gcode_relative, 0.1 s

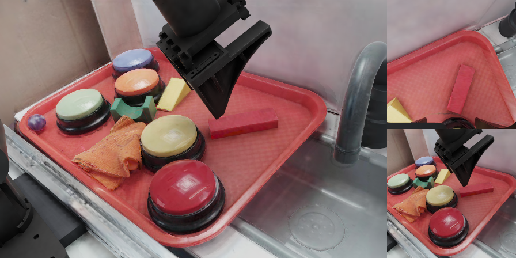R 265 -70 68, 36 -11 -93, -34 -94 -3, 73. Camera 28 -362 313, 46 64 -62, 72 -68 -16

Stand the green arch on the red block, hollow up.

G91 G1 X-4.3 Y6.9 Z1.5 A0.1 B-0.6 C4.0 S74.0
